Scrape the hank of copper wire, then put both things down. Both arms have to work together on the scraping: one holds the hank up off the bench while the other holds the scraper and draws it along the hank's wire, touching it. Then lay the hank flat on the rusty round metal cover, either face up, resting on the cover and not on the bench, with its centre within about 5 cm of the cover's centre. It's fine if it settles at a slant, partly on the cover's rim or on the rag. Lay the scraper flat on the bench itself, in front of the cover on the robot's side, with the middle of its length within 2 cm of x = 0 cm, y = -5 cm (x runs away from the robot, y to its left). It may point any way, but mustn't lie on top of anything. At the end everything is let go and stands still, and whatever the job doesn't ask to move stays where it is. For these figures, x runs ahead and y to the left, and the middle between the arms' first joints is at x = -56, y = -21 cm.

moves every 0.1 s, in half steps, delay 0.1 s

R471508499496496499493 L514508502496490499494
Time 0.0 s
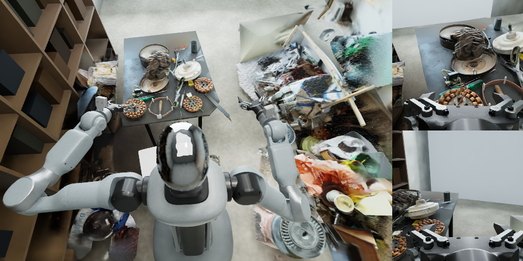C562 R570739440471527592595496531101e610751287 L405744429515560578598503480101e358692289

R441516498491492495493 L527518502491478497494
R400522495486486492484e537464540 L551532499485468496484
R375528493485482493487e545456559 L563540499481460495487
R366534490484480489480 L571538500481460497480
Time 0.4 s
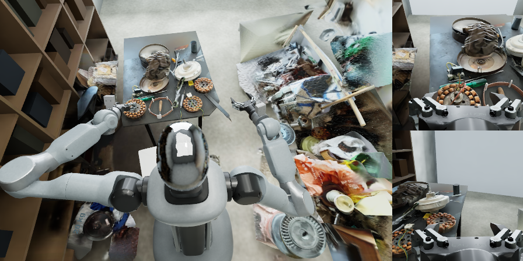C562 R553744439465536586592495539085e615746296 L412749430498567574600497506086e363672308

R365534493482480491486 L571538502481460497486
R365528493482480491480e543426610 L569538502481460497480
R373530493484480489486e533418622 L566532509483458495486
R371530494484480489480 L564534509483456495480
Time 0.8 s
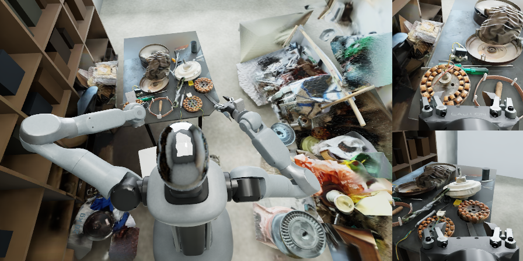C562 R529751437458549576586496550066e620737313 L425757429480576561594497534066e376658335

R374530497484482489486 L563532512485456494486e574536611
R374530497484482489480 L559538514485456494480e566560598
R376532497484482489486 L555546515483454493486
R405522500490486491486 L537560524485458493484
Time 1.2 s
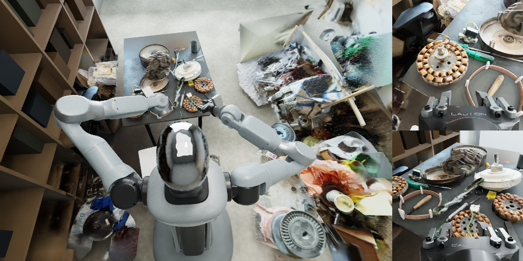C562 R502758435452561563579499562042e617726339 L437766430466584541577500563042e391665358

R436516503493490493492 L517576528486460492490e542602556
R472510503495496497500e488462539 L500564522489470496491
R495502505 L499542520493482497500
R507502505 L498516513498490498500e505534507
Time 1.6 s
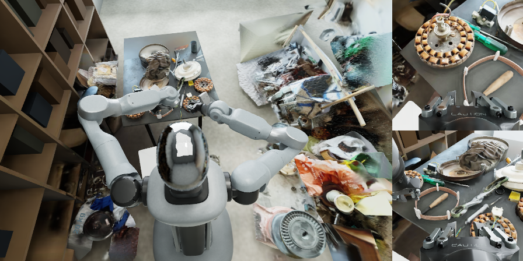C562 R490761435450565557575499567032e611720352 L440779434461589524560504580028e400681368

L498506502e498524500
hold
hold
hold
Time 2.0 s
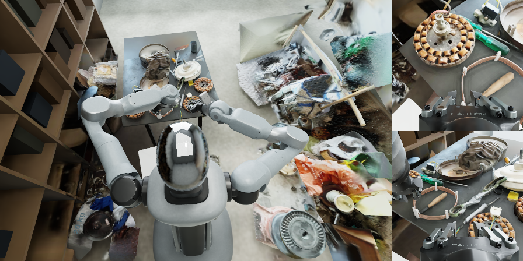C562 R490761435450565557575499566032e611719352 L440780435461589523558505581027e401685369

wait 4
L494514503
L489528506
L483540507
L479542508e489546496
L481536507e489546496
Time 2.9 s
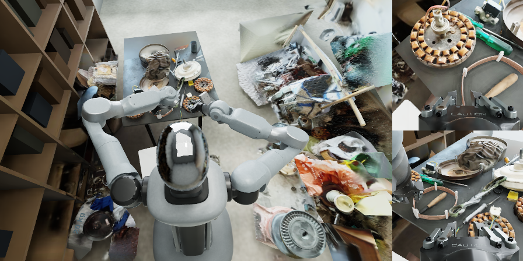C562 R490761435450565557575499566032e611719352 L437787437461589523558505581027e400688369

L489530504
L493516507
L495512505
L496508503502500502474
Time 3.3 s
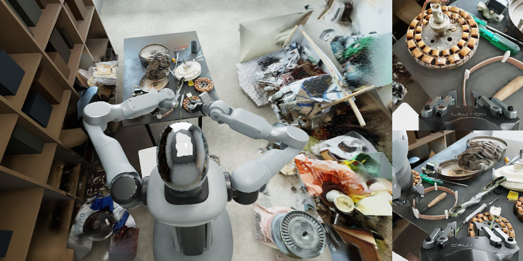C562 R490761435450565557575499566032e611719352 L436791438461589522558505581027e399693368

L498508500500500502474e498516498
L500506498500500500485e498516498
L502506498
L502506498
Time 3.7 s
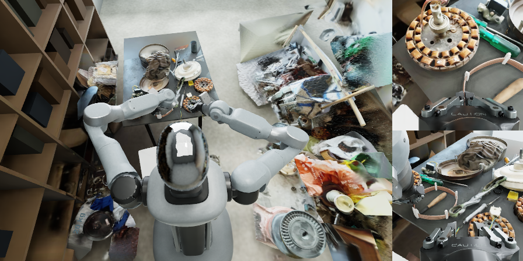C562 R490761435450565557575499566032e611719352 L435791438460589523557505582004e398695368

L502504498
L502504498
L502504498
L502504498
L502504500
L502504500
L502504498
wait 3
L502486500
L502468500
Re506468509 L501428504500510500498
Re506458511 L496394515502520500498
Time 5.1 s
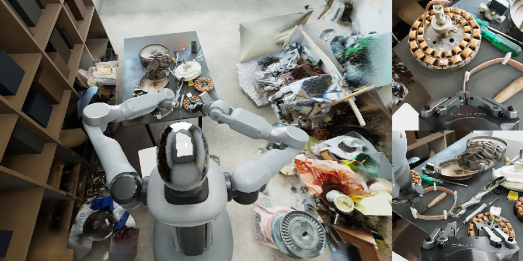C562 R490761435450565557575499566032e611718352 L435788437461589522559506581004e397693367

L491402532504534497498
L487430541504544497498
R470510503500510502500e477486532 L478458548506546499498
R440520506501522504500e447500558 L477470557506548499498
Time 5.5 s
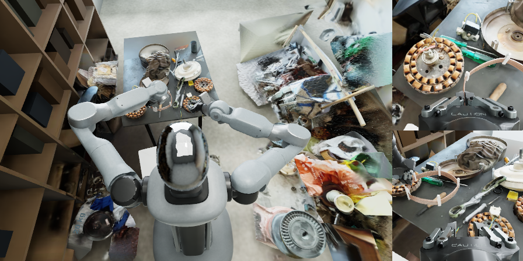C562 R490761436451565558576499565032e610716355 L433772444470589533578503562004e389686361

R401536503501532508500 L475484555504548499498
R382544508500542510500 L472486560504546499498
R375560505498542511500 L468486560504546501498
R383558516499540508500 L466486563504544501498
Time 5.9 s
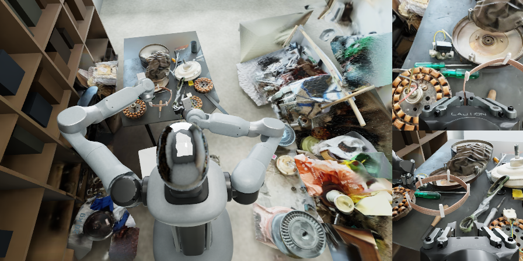C562 R469767439464561571591504542032e588725368 L429771455486589544596501528004e383684355

R403564529499534504500 L466486561504544499498
R417564539499528504500e365544507 L466486563504544499498
R450554539500520500500e407526500 L466488550504532499498e506470501
R469540530500514500500 L474490537504520499498e513460506
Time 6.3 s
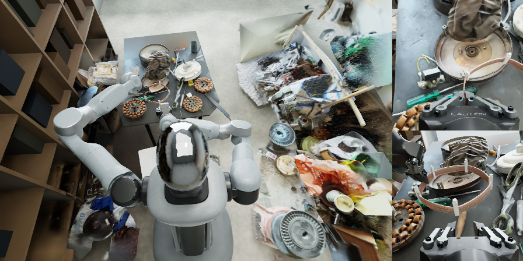C562 R447779445478561577598510520032e557738373 L424770467505588548600499492003e381683353

R492516522502508500500 L483490521503510504498
R499506508 L491490510
R503498504 L499490506
R503498504 L501488508
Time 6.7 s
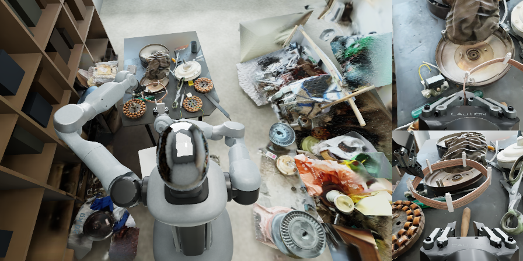C562 R446782447481561577598510516032e551740372 L422770468506588548599500487003e382680353

R502498502 L501488508
R502496502 L501492504
R502498502 L498496502
hold
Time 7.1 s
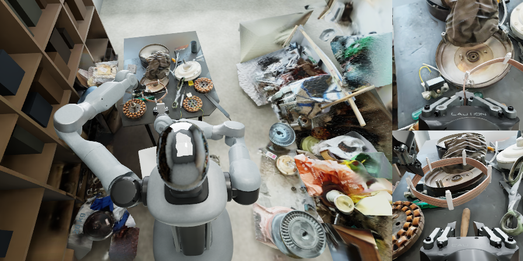C562 R446782448481560578598510516032e552739373 L422769469506587548599501487003e382679354

hold
hold
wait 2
R498514514
R495530527500500498500
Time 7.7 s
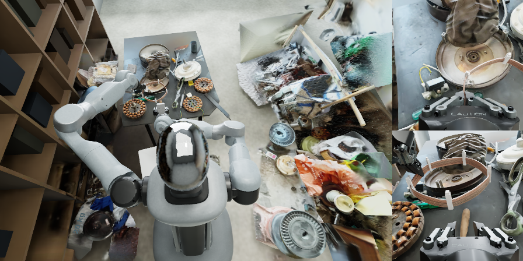C562 R446782448481560578598510517032e551739373 L422769469506587548599501487003e382679354

R497544539
R495548541502498498500
R499542539
R500534535
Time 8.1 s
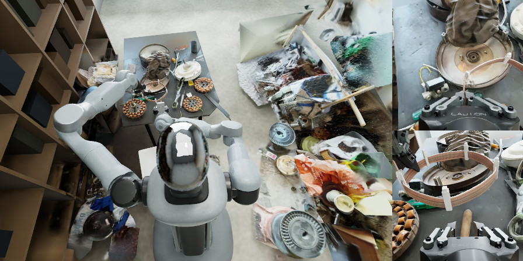C562 R444789455480559578598509518032e549739373 L422769469506587548599501487003e382679354

R496518523
R499512516
R498506511500500498468
R499504506500500498468
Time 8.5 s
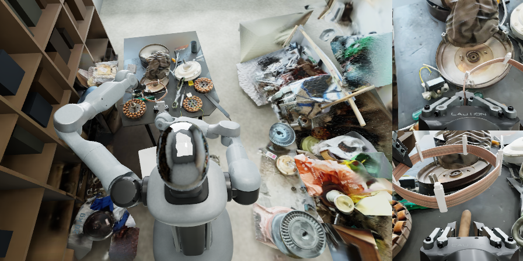C562 R444793459481560578598508518026e546739373 L422769469506587548599501487003e382679354

R498502502500500500480
R498502500500500500483
R498502500500500500483
R498502500500500500483
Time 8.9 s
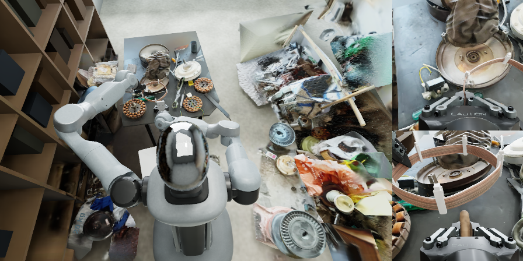C562 R444793460481560578598508517018e547739373 L422769469506587548599501487003e382679354

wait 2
R504484489
R509466480
R537448457500484502490
R565436440503470504490
R581424437502464502490
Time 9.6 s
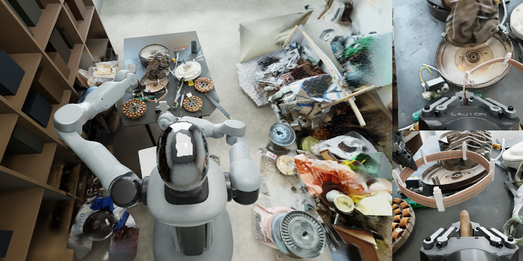C562 R450787454476560576597508524018e557737373 L422769469506587548599501487003e382679354

R561410431503458504490
R532384460505460503490
R514370485503466504490e572440494
R476386539505474503490e515448516
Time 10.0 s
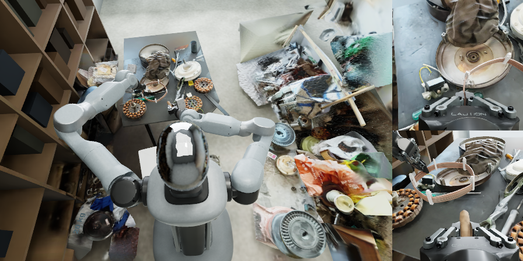C562 R461766443452559565584509553018e583725372 L422769469506587548599501487003e382679354

R459426580504480501490
R447472606502488502490
R450496622502494500490
R451516614500496498490e416466541
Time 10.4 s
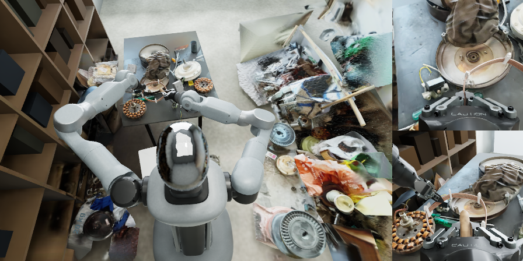C562 R448757460443557559576510564018e576717377 L422769469506587548599501487003e382679354

R454520609500498498490e415464535
R474522575
R493520542
R501514516
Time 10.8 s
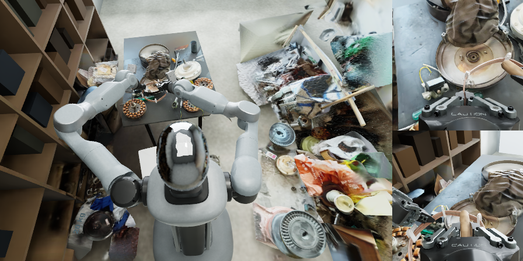C562 R441761475443558559576509565018e564714382 L422769469506587548599501487003e382679354

R499506504
hold
Re502492502
Re502490502
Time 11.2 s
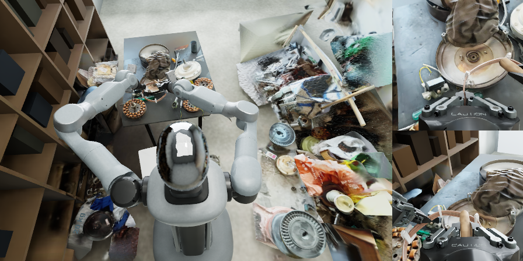C562 R441762475443558559576509565018e563714383 L422769469506587548599501487003e382679354

hold
hold
hold
hold
hold
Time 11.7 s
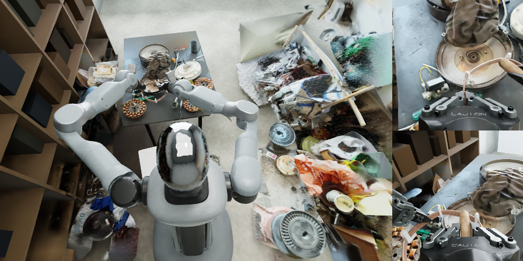C562 R441762475443558559576509565018e563713383 L422769469506587548599501487003e382679354

hold
hold
R503508504500504500490
R503516506500510500490
R500522500500506500490
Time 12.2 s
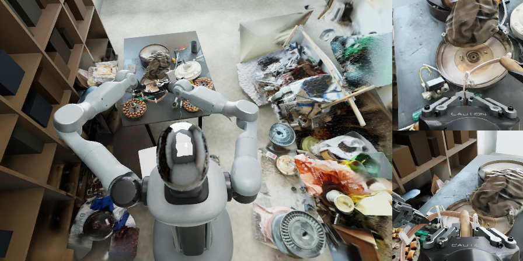C562 R442763477446558561578508562018e562713383 L422769469506587548599501487003e382679354

R495520493
R492510487
R488508476e500492502
R473504460e496492503
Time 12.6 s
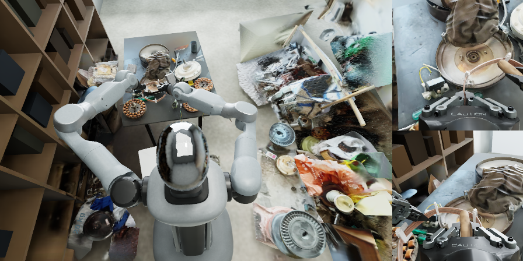C562 R441765475446557561579509561018e561715383 L422769469506587548599501487004e382679354

R463504452
R460502456
R464504466
R492504491
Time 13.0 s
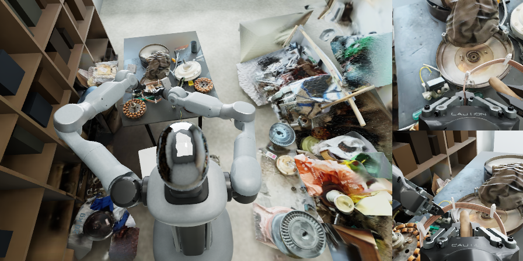C562 R434766467446557561578508561018e560714383 L422769469505587548599501487004e382679354

R514504510
R532506531
R540506544
R536504543
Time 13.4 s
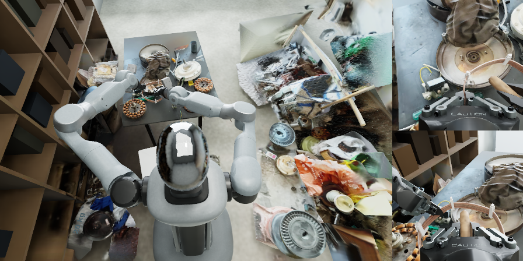C562 R437766470444557560578510562018e561714383 L422769469505587548599501487004e382679354

R527504538
R505504507
R491504481
R471504458
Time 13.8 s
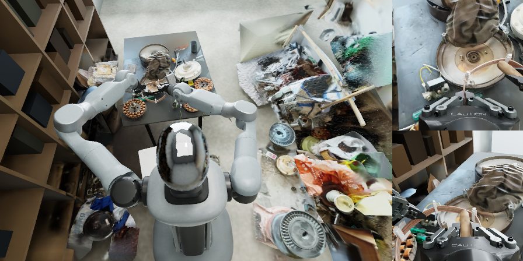C562 R441767475446557562579508561018e561714383 L422769469505587548599501487004e382679354

R461504450
R458504454
R461502464
R490502491e496494503
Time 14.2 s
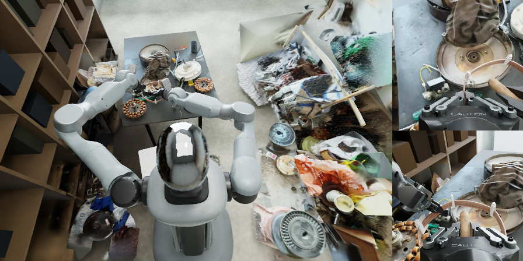C562 R435767468446558561578508561018e560715383 L421769469505587548599501487004e382679354

R514502510e511490502
R534502533
R540504544
R533504541
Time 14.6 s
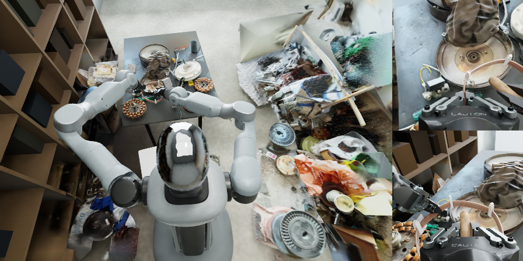C562 R438768471445557561578510562018e561714383 L421769469505587548599501487004e382679354

R526504536
R514502520
R506502509
hold
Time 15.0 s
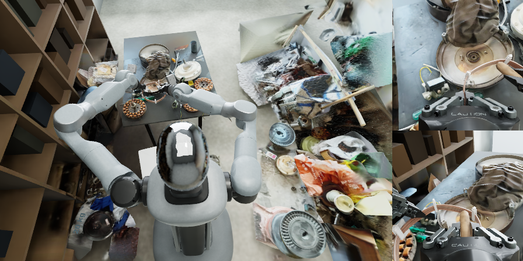C562 R442768476445557561578509562018e561713383 L422769469505587548599501487004e382679354

hold
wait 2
R501474494
R505446491
R502432453503492504490 L495500531505494495498
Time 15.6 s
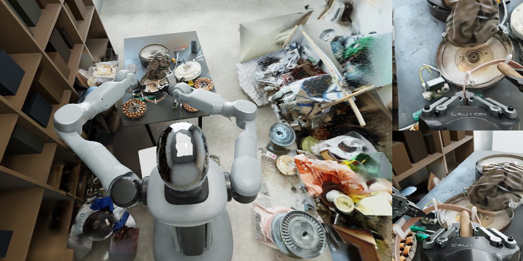C562 R442764475446558561578509562018e564711383 L422769469505587548599501487004e383679355

R500438415503484504490 L490500563509488490498e533482529
R493474377501476504490 L483500588516476485498e541492538
R486490360501472506490 L469494605523466482498
R487544374501468504490 L468504599525464479498
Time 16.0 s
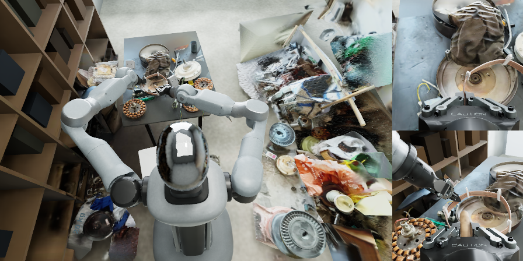C562 R443756458438556555570509571018e574709381 L421767484508581558600491499004e388679359

R486584395501466504490 L475510592527464477498
R494624440498474502490 L487532557516476485498
R494638477498480502490 L490558524505490495498e521534519
R498618498500488500490e478558490 L495564507
